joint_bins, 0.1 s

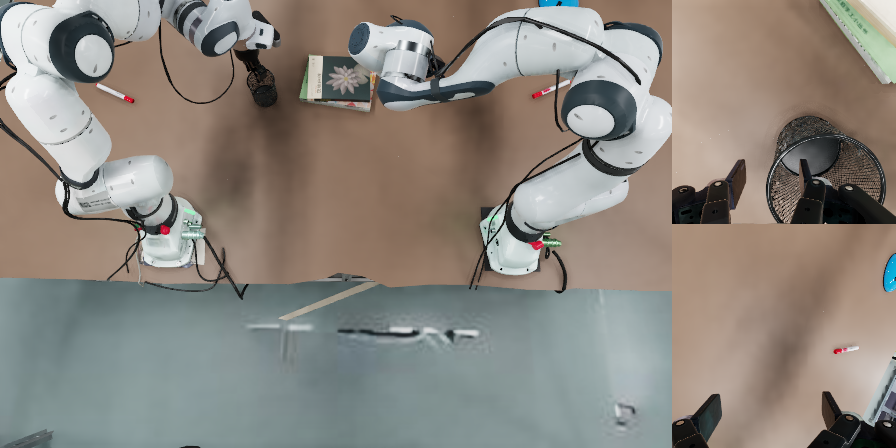R joints 14 11 43 -120 -34 95 40, 350 -245 212, 14 -62 -77, 48 -64 60, 87. L joints 14 20 -41 -131 23 144 6, 469 286 81, 0 0 -100, -76 -65 0, 48. Camera -298 11 1268, 23 0 -97, 2 -100 0

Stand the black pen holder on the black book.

118 120 121 123 142 132 123 255 128 128 128 128 128 128 128 141
